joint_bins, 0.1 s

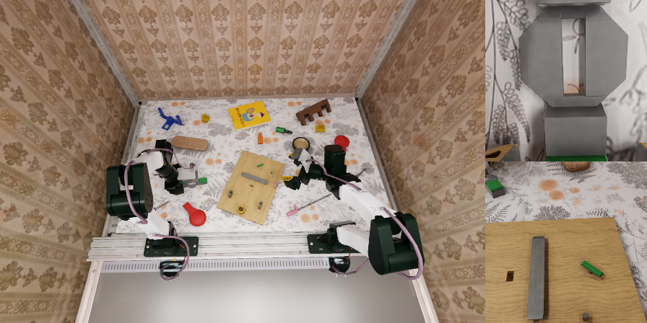R joints 8 64 26 1 -50 -31, 257 -140 146, 39 83 -39, 91 -42 2, 93. L joints 5 94 48 -44 10 86, 256 300 16, 1 -17 -99, -99 -15 1, 53. Camera -169 16 958, 49 2 -87, -1 -100 -3

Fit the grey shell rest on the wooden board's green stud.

128 128 128 128 128 128 255 128 128 128 127 127 128 133
